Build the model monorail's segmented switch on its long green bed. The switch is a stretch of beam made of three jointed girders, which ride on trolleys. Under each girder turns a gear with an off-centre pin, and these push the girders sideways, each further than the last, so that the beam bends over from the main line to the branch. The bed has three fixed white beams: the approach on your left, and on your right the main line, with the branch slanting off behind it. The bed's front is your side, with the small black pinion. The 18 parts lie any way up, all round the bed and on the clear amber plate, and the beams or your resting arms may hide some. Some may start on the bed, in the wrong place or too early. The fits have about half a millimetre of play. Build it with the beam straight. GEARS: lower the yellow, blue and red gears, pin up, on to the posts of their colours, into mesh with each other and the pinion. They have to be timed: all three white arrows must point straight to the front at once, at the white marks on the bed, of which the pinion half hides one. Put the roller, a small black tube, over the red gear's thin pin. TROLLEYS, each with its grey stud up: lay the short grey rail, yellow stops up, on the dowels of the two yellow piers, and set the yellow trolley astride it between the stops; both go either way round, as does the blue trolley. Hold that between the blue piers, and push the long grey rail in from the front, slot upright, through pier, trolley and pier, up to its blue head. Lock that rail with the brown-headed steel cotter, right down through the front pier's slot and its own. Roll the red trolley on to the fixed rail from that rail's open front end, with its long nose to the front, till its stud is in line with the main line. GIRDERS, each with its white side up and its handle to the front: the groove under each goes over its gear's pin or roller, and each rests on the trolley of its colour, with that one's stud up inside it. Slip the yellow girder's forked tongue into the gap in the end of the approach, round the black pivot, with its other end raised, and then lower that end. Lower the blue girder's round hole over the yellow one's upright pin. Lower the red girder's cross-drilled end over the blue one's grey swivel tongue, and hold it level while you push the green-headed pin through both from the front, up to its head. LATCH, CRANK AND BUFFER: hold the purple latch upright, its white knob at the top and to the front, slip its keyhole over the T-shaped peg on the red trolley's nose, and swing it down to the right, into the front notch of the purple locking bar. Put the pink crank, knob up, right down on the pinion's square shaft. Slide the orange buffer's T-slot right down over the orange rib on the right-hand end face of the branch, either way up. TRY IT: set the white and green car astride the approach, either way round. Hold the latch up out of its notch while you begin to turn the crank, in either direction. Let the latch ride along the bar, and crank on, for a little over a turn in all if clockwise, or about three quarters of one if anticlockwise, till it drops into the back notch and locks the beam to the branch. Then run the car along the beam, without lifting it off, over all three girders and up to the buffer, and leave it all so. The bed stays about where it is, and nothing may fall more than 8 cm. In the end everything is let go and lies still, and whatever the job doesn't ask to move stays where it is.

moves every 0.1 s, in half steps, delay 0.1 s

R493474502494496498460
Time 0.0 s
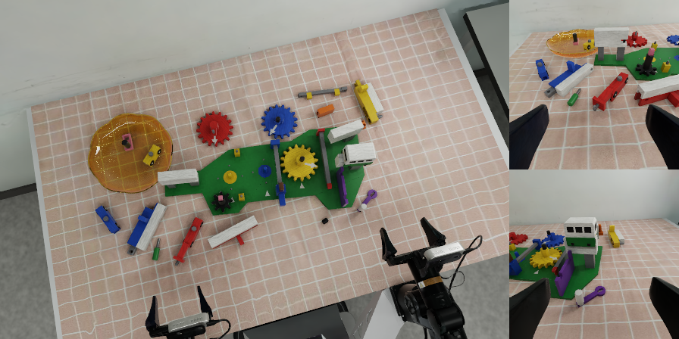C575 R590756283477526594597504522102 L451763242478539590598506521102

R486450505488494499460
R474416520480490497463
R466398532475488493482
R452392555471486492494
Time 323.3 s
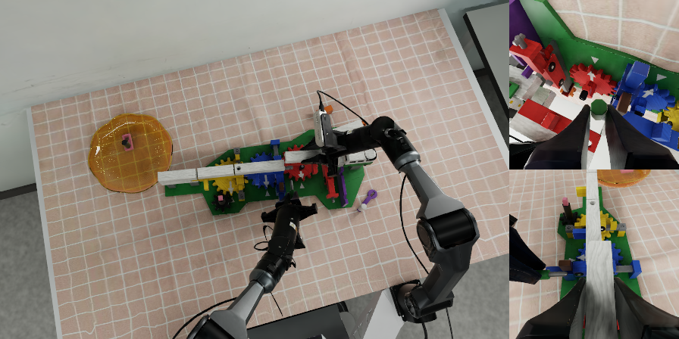C575 R532758327426567496494500600026 L524768307520565573408538491014

R506530491495496495490
R506532491495496495490
R506534493495498495490
R506538493496498493490
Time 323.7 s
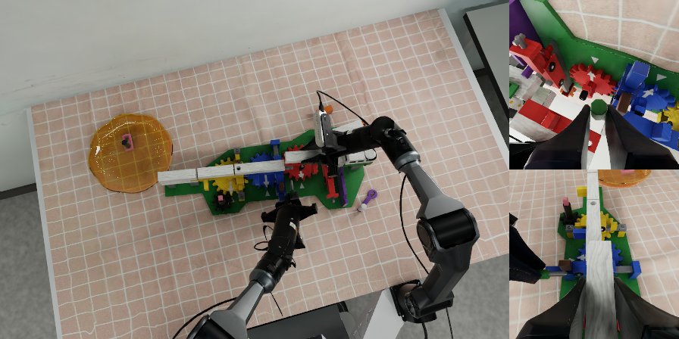C575 R532758327426567496494499600026 L524768307520565573408538491014

R506540493496498493490
R506542491494496492490
R506544491494496492490
R508548492494496492490
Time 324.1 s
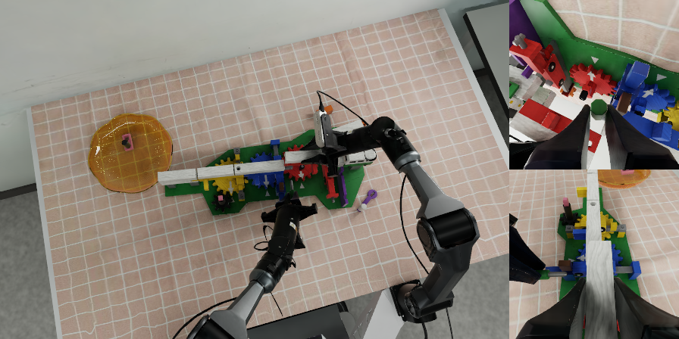C575 R532758327426567496494499600026 L524768307520565573408538491014

R508550492494496492490
R508552492494498492490
R506552491494498492490
R508552492494498492490
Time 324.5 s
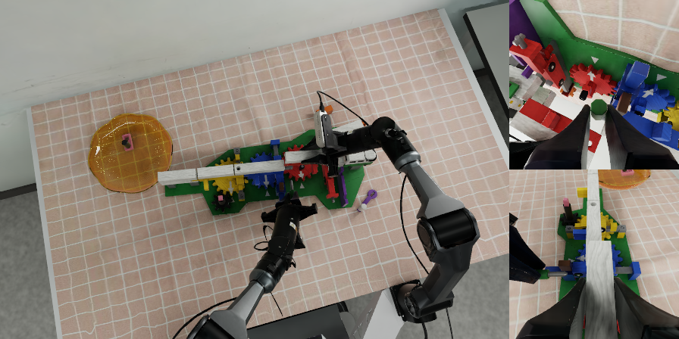C575 R532758327425566496493498600026 L524768307520565573408538491014

R510550492494498490490
R508550492494498490490
R508550494492498490490
R508550494494498490490
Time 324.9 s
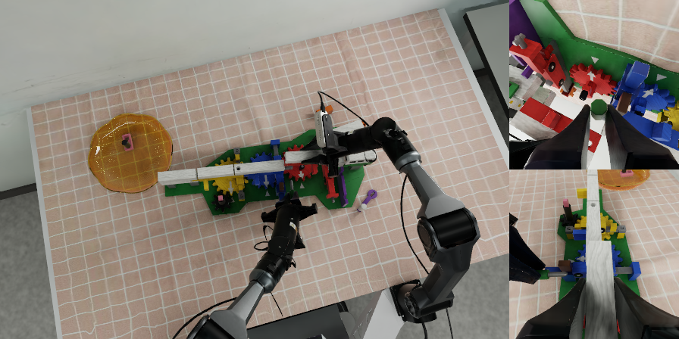C575 R532758327424565496494498600026 L524768307520565573408538491014

R508550492494498490490
R508550492492498490490
R506536491495498488490
R503522490495496486490
R503528490495496486490
R503534490495496488490
R505536491496496491490
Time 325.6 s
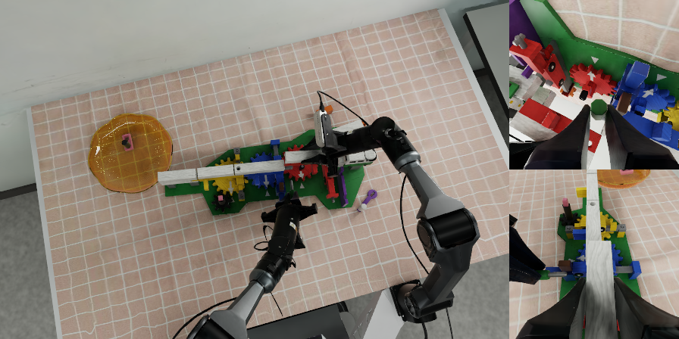C575 R532758327426567496494499600026 L524768307520565573408538491014

R505534491496496491490
R503534490496496491490
R503536490496496491490
R505534491496496491490
R505534491496496491490
R505534491496496491490
R503534490496496491490
R506522491496496491490
R508510492494496490490
R506518491494496490490
R508526494496496491490
R506532493496496493490
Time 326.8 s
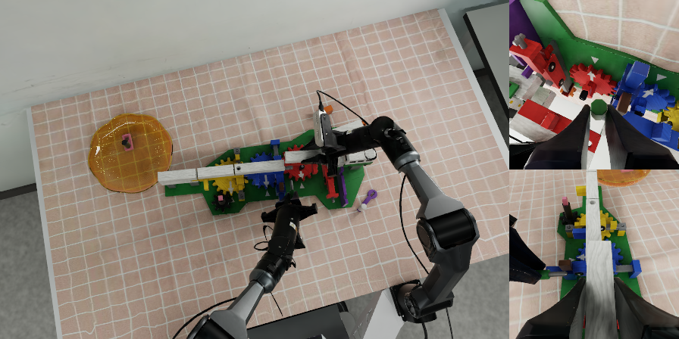C575 R532758327427568496495500600026 L524768307520565573408538491014

R506538493498496493490
R506542493498496493490
R506544491496496493490
R506544491494496492490
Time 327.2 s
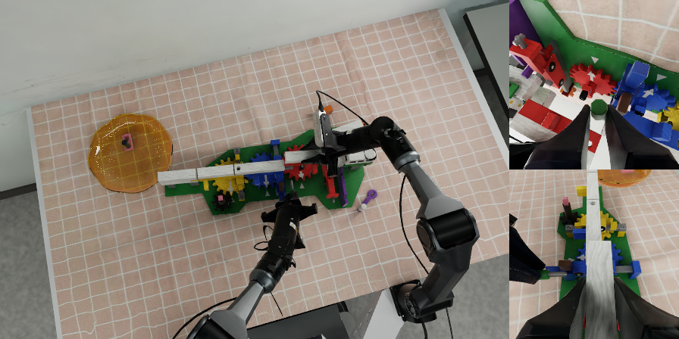C575 R532758327426567496494499600026 L524768307520565573408538491014

R508544492494498492490
R508544492494498490490
R508542492494498490490
R508542492494498490490
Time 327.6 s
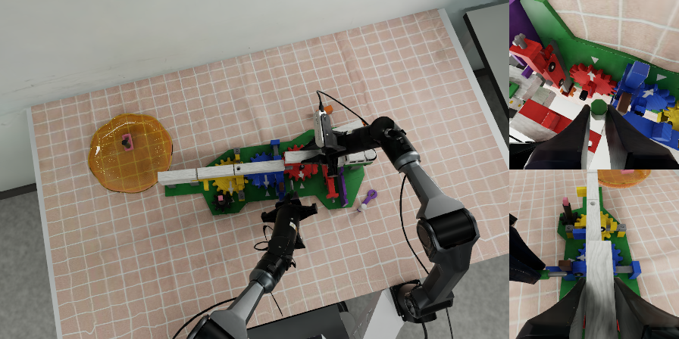C575 R532758327426567496494499600026 L524768307520565573408538491014

R506544491494498490490
R508544492494498490490
R508542492494498490490
R508542492494496490490
R508528492494498490490
R509514490494498490490
R508522492494496490490
R508530492496496491490
R508536494496496491490
R506542493496496493490
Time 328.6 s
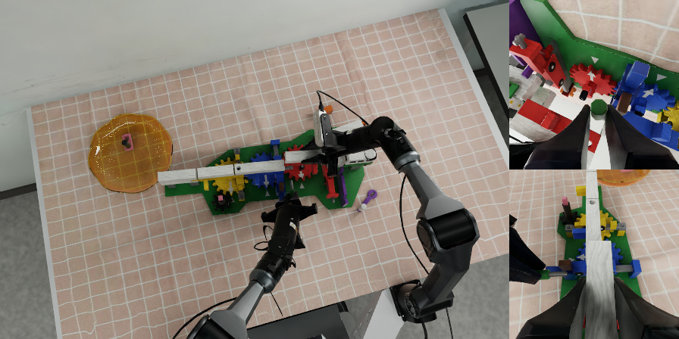C575 R532758327427568496495500600026 L524768307520565573408538491014

R506546493496496493490
R508546492496496493490
R509548490494496492490
R508548492494496490490
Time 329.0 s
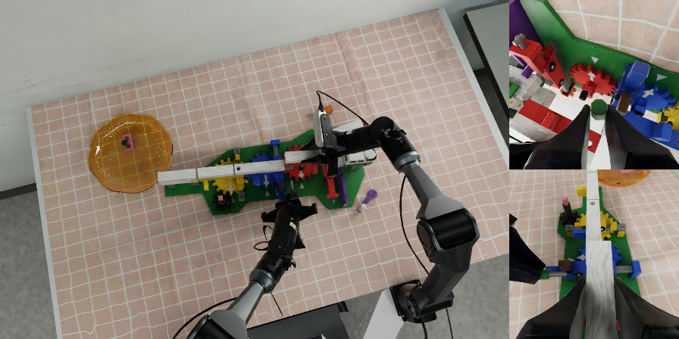C575 R532758327426567496494499600026 L524768307520565573408538491014

R508546492494496490490
R508546492494496490490
R508546492494498490490
R508546492494496490490
R508548492494496490490
R508546492494496490490
R508546492492498490490
R509536490492498490490
R509524490492498490490
R509530490492496490490
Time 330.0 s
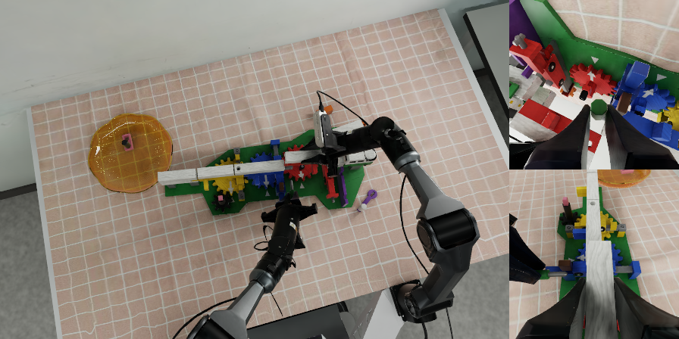C575 R532758327426567496494499600026 L524768307520565573408538491014

R508534492494496490490
R508536494496496491490
R508540492496496491490
R508542492496496491490
R508546492496496491490
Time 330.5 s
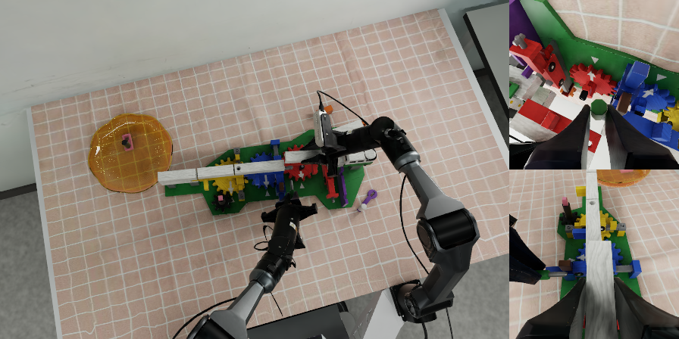C575 R532758327426568496495500600026 L524768307520565573408538491014

R509548490494496490490
R509550490494496490490
R509554490494496490490
R509556490494496490490
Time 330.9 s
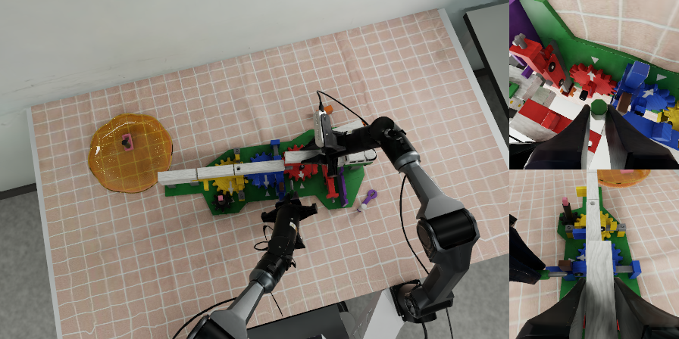C575 R532758327426567496494499600026 L524768307520565573408538491014

R508554492494496490490
R508554492494496490490
R508554492492498490490
R508554492492498490490
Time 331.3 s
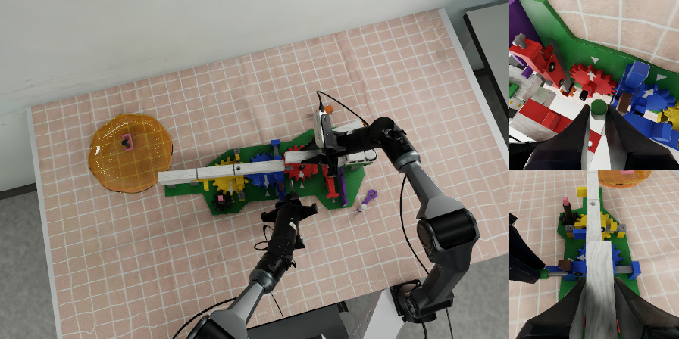C575 R532758327426567496493498600026 L524768307520565573408538491014

R508554492492498490490
R508554492492498490490
R508554492493498488490
R508554492493498488490
R512536487492498490490
R515518483492498490490
R515524483491498489490
R514528485492496490490
R512532487494496490490
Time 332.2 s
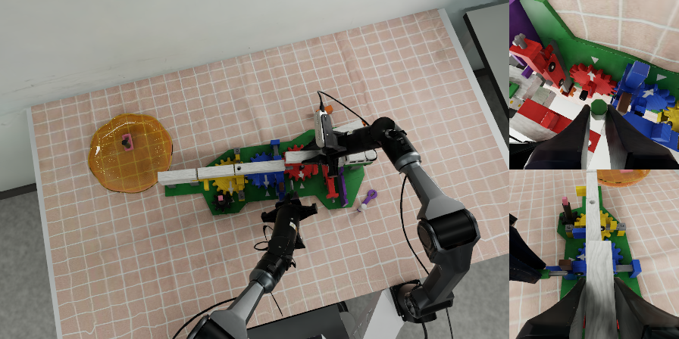C575 R532758327426568497495499600026 L524768307520565573408538491014

R510534486494494490490
R510536486494494490490
R510538486494494490490
R510542486494494490490
R510544486494494490490
R510546486494496490490
R512550487494496490490
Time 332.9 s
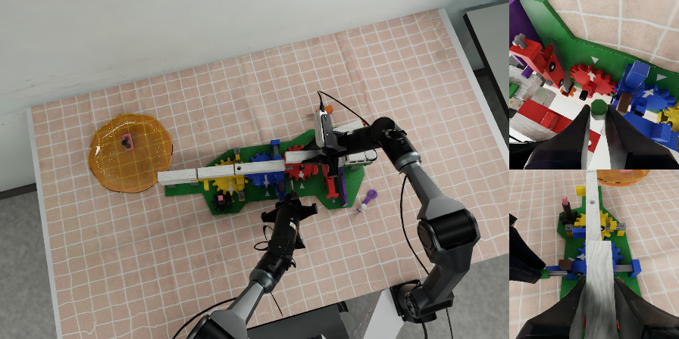C575 R532758327426567497495499600026 L524768307520565573408538491014

R512550487494496492490
R512552485494494490490
R512552485494494490490
R512550485492494490490
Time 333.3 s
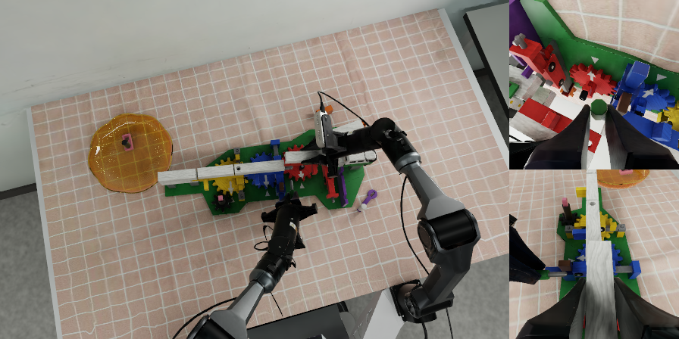C575 R532758327425567497495498600026 L524768307520565573408538491014

R512550485492496490490
R512550485493496488490
R512550485493494488490
R512550487493494488490
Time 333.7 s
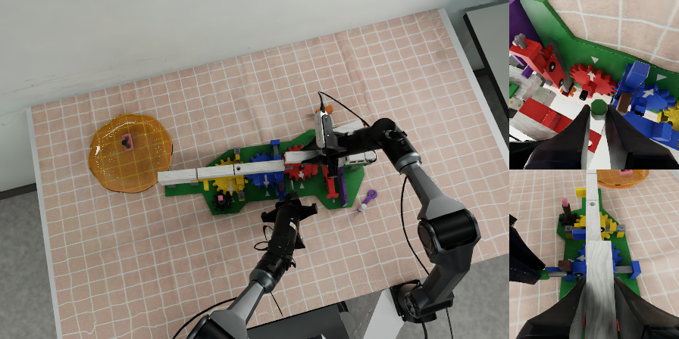C575 R532758327425566497495498600026 L524768307520565573408538491014

R512550487493496488490
R514552485493496488490
R515534481493496488490
R518516480493494488490
R517520482493494488490
R515528481492494490490
R511532482494494490490
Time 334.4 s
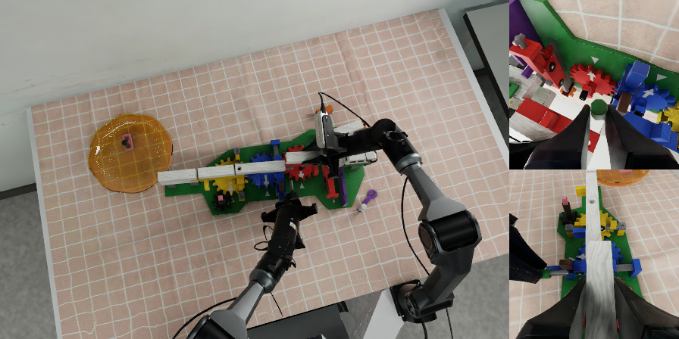C575 R532758327426567498496499600026 L524768307520565573408538491014

R511534482494494490490
R511536482494494490490
R511540482494494490490
R510542484494494490490
R512544485494494490490
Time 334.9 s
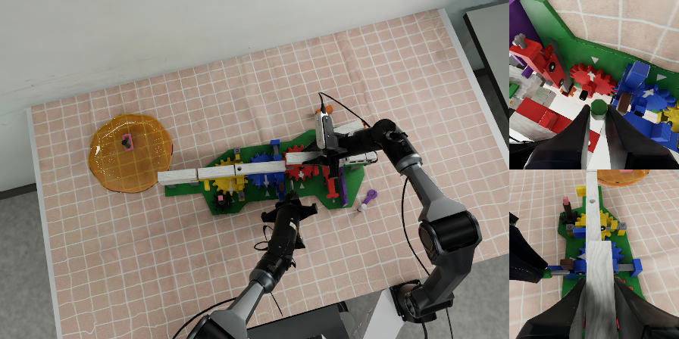C575 R532758326426567497495499600026 L524768307520565573408538491014

R512546485494494490490
R512550485492494490490
R510550484492494492490
R510552484492494492490
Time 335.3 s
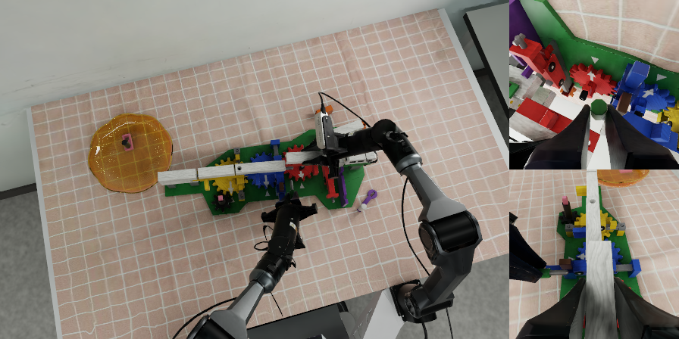C575 R532758327426567498495497600026 L524768307520565573408538491014

R510552484492494490490
R510550484491494489490
R510550484491494489490
R513552483491496489490
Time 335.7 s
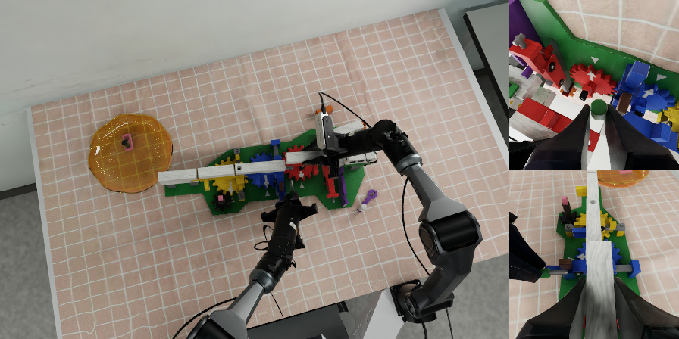C575 R532758327426567498495497600026 L524768307520565573408538491014

R513552483491494489490
R512552485491494489490
R510550484491494489490
R511552482491494489490
R512534478491494489490
R513516476491494489490
R513520476491494489490
R512526478491494489490
R511528482492494490490
R509528482492494492490
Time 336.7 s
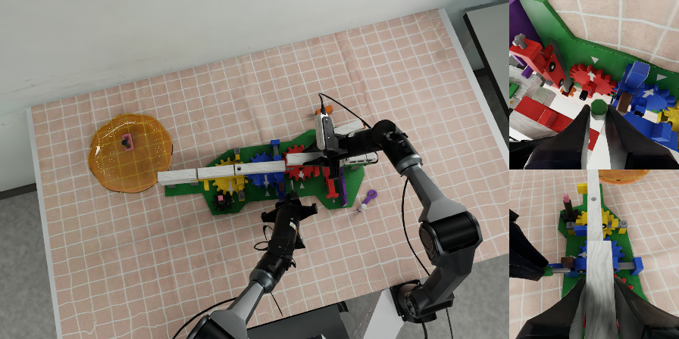C575 R534762324429571495493500600026 L524768307520565573408538491014

R500500500500500500490
R500500500500500500490
hold
hold
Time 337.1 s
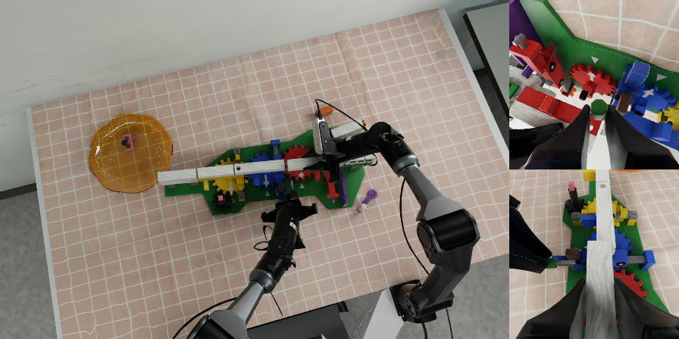C575 R534763324430571494492501600026 L524768307520565573408538491014

R498494499
R497490497499500502490
R494484500
R493480502
R492480506
R491480512
R490480514
R490482514
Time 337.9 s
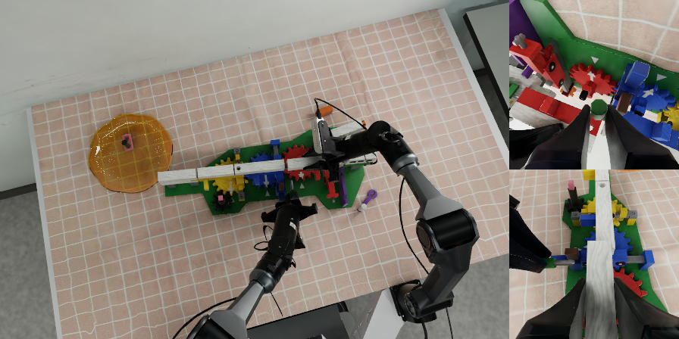C575 R534763324431572493492501600026 L524768307520565573408538491014

R491484510
R492488508
R492486506
R492486506
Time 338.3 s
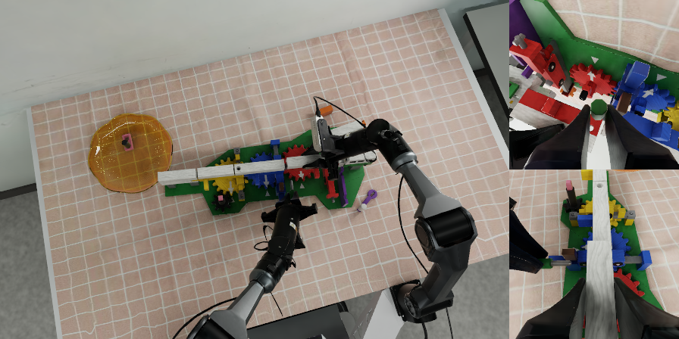C575 R533763326431572493491501600026 L524768307520565573408538491014

R493486504
R493486504
R492486506
R493488504
R496488501
R496488499
R496490499
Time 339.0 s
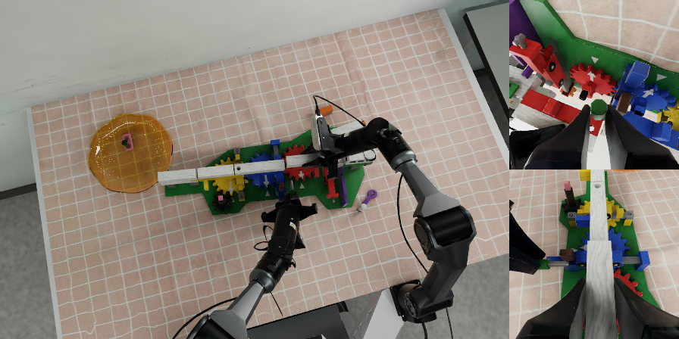C575 R533763326431572493492501600026 L524768307520565573408538491014

R496490499
R498494499
R498496499
R498496499
